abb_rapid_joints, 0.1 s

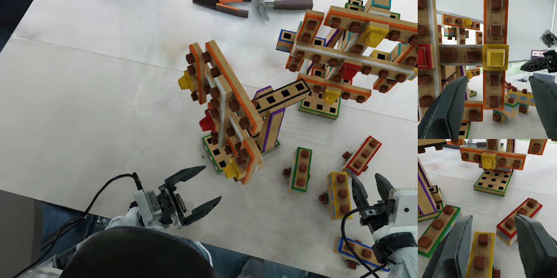R joints -8 -25 -45 -27 8 54 58, 296 -280 142, 90 29 -31, 30 -95 -2, 40. L joints 3 37 -36 -31 -22 -22 -7, 213 -1 172, 59 -73 34, -78 -63 0, 55. Camera 90 -33 687, 37 9 -92, 24 -97 0
T_ROB_R: MoveAbsJ [-8.2,-25.3,-45.3,-27.1,8.1,53.9,57.8], vmax, fine, tool0;
T_ROB_R: g_MoveTo 39.6;
T_ROB_L: MoveAbsJ [3.1,37.0,-36.0,-31.0,-22.0,-21.6,-7.4], vmax, fine, tool0;
T_ROB_L: g_MoveTo 55.4;

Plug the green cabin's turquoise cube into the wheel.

T_ROB_L: MoveAbsJ [1.0,35.8,-36.5,-31.3,-21.9,-19.1,-6.4], vmax, fine, tool0;
T_ROB_L: g_MoveTo 55.7;
